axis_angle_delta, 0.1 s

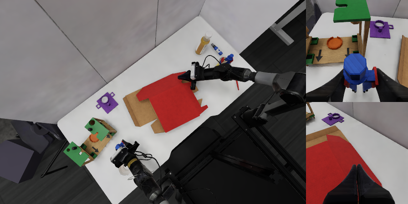R 414 -101 172, 58 62 -53, 73 -69 0, 0. L 327 361 146, 75 12 -65, 16 -99 1, 43. Camera 280 197 948, 15 -13 -98, -62 -78 1

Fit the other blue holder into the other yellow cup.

right position: 0.0 0.0 0.0; rotation: -0.57 0.63 -0.52 0.1
left position: -2.5 2.5 5.1; rotation: -0.02 -0.12 0.99 5.4; gripper: 0.0
